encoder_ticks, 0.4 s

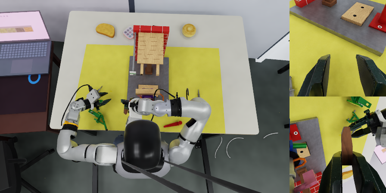R joints -130 -50 78 -27 25 11 58, 198 66 228, 23 45 -86, 2 89 46, 11. L joints -14 72 -15 5 -51 1 -53, 286 181 78, 46 -78 -43, -86 -51 1, 34. Camera -5 0 1024, 30 -1 -96, 0 -100 1
571,1478,2930,1742,2329,2170,2711,11,1891,2866,1878,2102,1470,2061,1448,34

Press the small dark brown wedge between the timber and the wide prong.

612,1337,2879,1741,2195,1908,2669,0,1891,2866,1878,2102,1470,2061,1448,33
